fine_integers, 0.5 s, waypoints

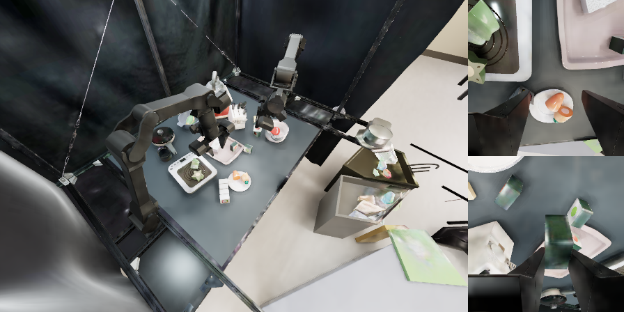R -61 -100 132, 33 24 -91, -55 84 2, 18. L -21 122 125, -17 -3 -99, -8 -100 5, 50. Camera -358 434 676, 38 -48 -79, -78 -63 1
-6069,-9993,13222,-7752,26312,1960,1777,-2150,12244,12536,30897,-1293,-2566,4967

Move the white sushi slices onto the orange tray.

-6070,-9990,13224,-7847,26253,1979,1144,-12077,19703,6389,29296,-11276,-239,5118
